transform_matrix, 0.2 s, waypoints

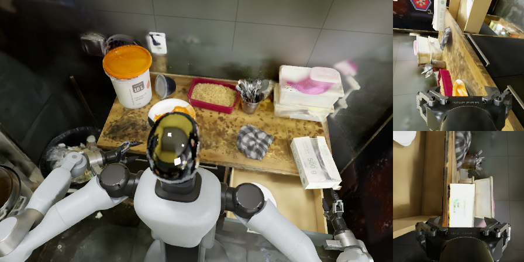R 231 -615 39, 97 22 -6, 6 1 100, 101. L 270 252 130, 59 -71 -38, -24 29 -93, 99. Camera -360 -113 1205, 58 10 -81, 16 -99 0
right matrix: -0.221 0.060 0.974 0.231 0.975 0.013 0.220 -0.615 0.001 0.998 -0.061 0.039; gripper: 0.101
left matrix: -0.769 -0.242 0.591 0.270 -0.639 0.290 -0.713 0.252 0.001 -0.926 -0.377 0.130; gripper: 0.099

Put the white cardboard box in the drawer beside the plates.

right matrix: -0.228 0.053 0.972 0.243 0.974 0.011 0.228 -0.613 0.001 0.999 -0.054 0.038; gripper: 0.102
left matrix: -0.769 -0.242 0.591 0.270 -0.639 0.290 -0.713 0.252 0.001 -0.926 -0.378 0.130; gripper: 0.100
